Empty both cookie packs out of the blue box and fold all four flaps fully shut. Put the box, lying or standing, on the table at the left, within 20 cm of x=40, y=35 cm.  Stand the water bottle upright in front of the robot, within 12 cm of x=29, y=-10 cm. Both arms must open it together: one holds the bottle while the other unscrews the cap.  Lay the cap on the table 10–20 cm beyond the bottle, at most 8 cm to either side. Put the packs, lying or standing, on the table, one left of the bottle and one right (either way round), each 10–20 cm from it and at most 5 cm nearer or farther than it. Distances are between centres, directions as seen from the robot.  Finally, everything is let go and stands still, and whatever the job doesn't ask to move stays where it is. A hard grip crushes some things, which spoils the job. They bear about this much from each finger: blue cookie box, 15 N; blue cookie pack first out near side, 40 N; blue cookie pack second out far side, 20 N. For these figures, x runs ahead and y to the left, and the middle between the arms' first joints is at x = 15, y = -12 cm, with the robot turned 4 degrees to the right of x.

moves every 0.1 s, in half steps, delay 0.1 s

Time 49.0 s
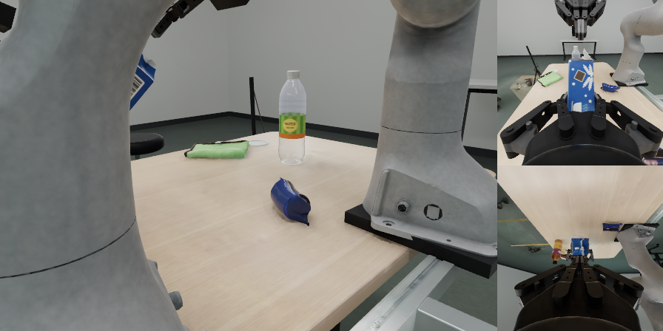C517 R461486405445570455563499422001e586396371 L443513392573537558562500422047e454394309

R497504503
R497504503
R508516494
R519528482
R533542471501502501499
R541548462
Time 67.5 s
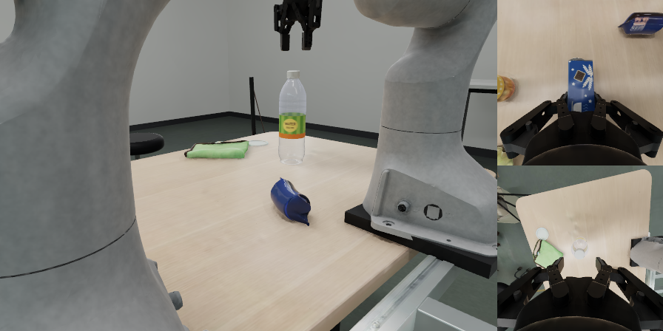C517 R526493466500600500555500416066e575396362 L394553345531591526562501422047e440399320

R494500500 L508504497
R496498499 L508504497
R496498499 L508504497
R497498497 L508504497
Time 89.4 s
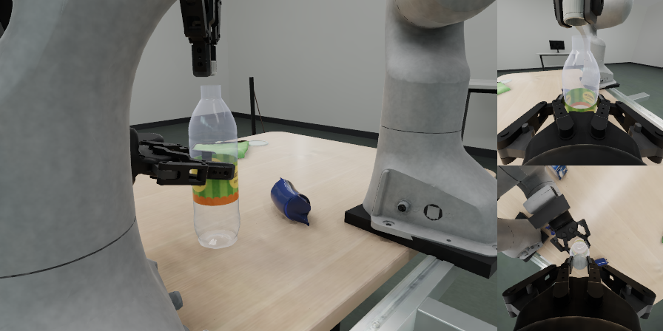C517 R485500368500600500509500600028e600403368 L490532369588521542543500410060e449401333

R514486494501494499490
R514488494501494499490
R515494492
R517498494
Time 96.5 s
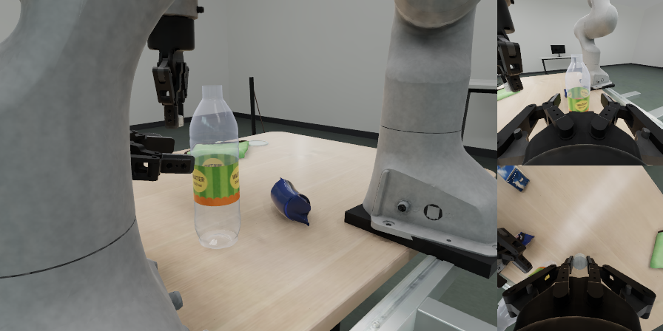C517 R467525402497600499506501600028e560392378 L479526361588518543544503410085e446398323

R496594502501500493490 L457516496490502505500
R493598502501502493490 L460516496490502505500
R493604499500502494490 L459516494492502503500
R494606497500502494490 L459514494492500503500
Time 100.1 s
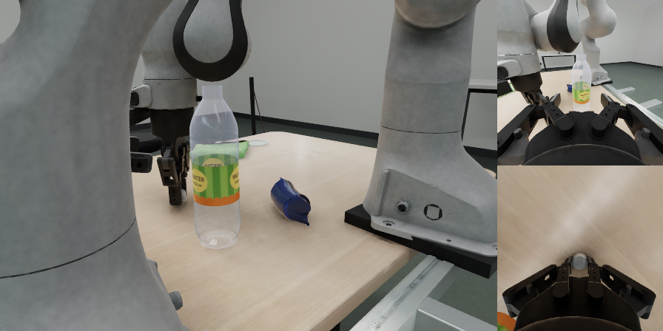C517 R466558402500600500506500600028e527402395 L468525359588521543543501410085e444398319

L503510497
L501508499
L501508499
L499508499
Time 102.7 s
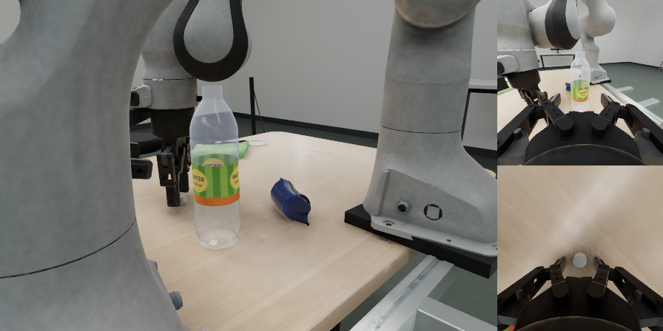C517 R467558402500600500506500600060e527402395 L468527358589521541542500409085e443399322

hold
hold
hold
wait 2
R500478500
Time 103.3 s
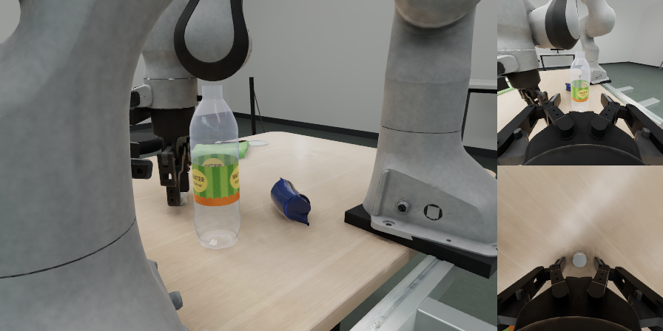C517 R467558403500600500506500600060e527401394 L468527358589521541542500409085e443399322

R499456499
R499420499
R498392496
R501386496
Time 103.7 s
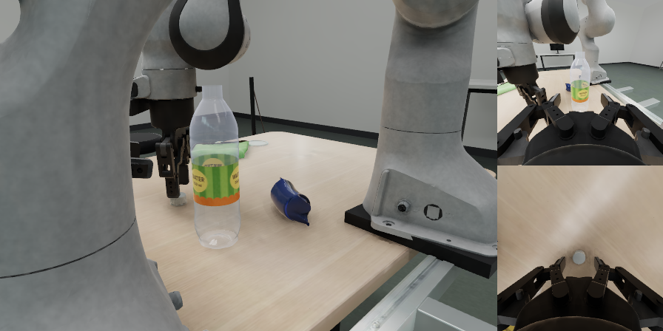C517 R466553403501600500507500600060e532399392 L468527358589521541542500409085e443399322

R503392494
R505414494
R504436493
R503458491
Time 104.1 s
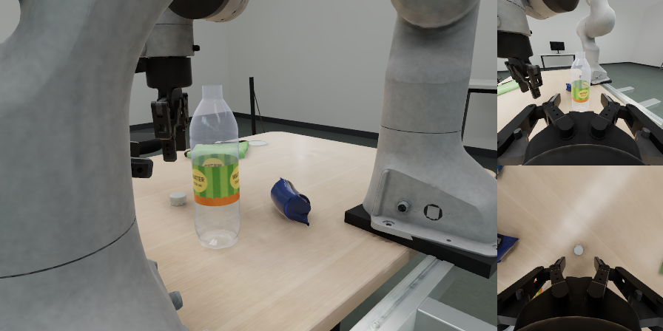C517 R466537404501600501507499600060e547394384 L468527358588521542543500410085e443399322

R500470489
R498480487
R495484487
R494490486
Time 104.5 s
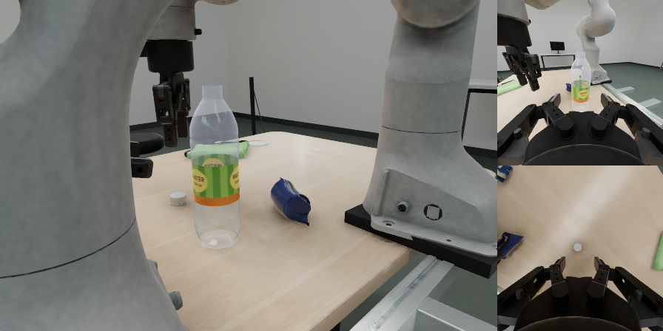C517 R467532404501600502508498600060e552393381 L468527358588521542543500410085e443399322

R494494486
R494498486
R494498486496496502500
R494498486496496502500
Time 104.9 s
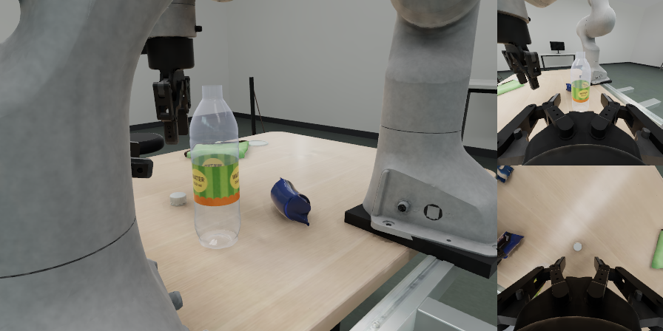C517 R468531404501600502508498600060e553393381 L468527358588521542543500410085e443399322

R494498486
R494498486
R494498486
R494498489
R494500492
R496500496
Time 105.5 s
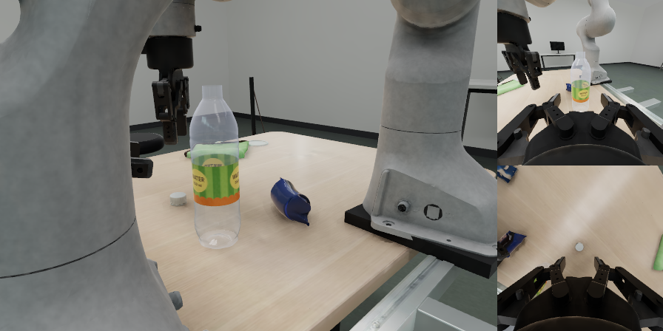C517 R467531403501600501506499600060e553393380 L468527358588521542543500410085e443399322

R497500497
hold
hold
hold
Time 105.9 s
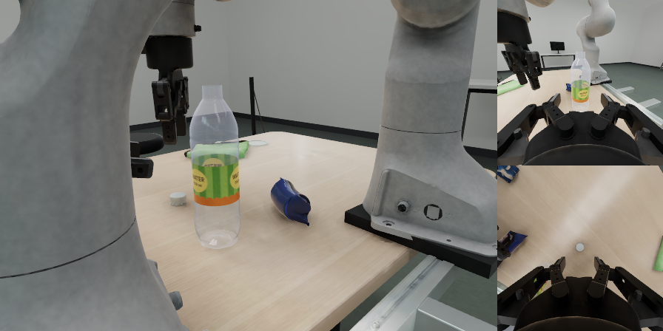C517 R467531402501600500506500600060e553393380 L468527358588521542543500410085e443399322

hold
hold
hold
hold
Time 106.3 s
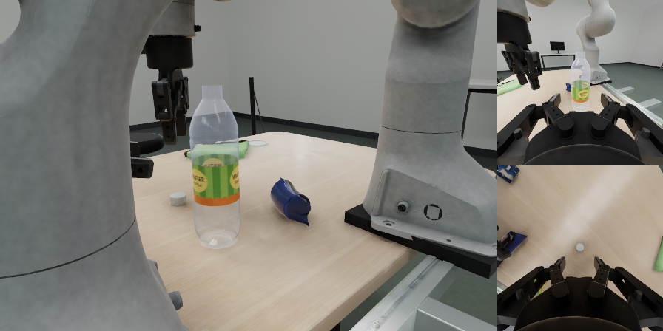C517 R467531402501600500506500600060e553393380 L468527358588521542543500410085e443399322

hold
hold
hold
hold
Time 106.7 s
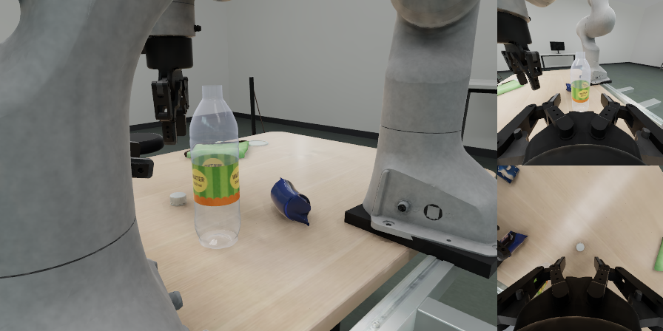C517 R467531402500600500506500600060e553393380 L468527358588521542543500410085e443399322

done
